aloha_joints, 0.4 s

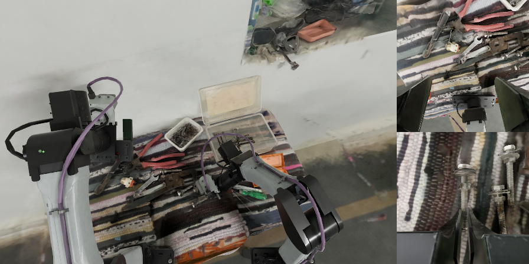R joints 28 105 57 -42 -53 -89, 207 10 25, -38 70 -60, 89 46 -3, 8. L joints 10 85 109 -86 4 10, 275 273 308, 48 1 -87, -2 -100 -2, 87. Camera 50 38 875, 44 1 -90, 0 -100 -1
[0.176, 1.475, 1.902, -1.500, 0.076, 0.179, 1.00, 0.494, 1.841, 0.999, -0.733, -0.923, -1.548, 0.09]

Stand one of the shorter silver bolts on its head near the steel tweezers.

[0.176, 1.475, 1.902, -1.500, 0.076, 0.179, 1.00, 0.630, 1.696, 1.219, -1.085, -0.648, -1.568, 0.00]
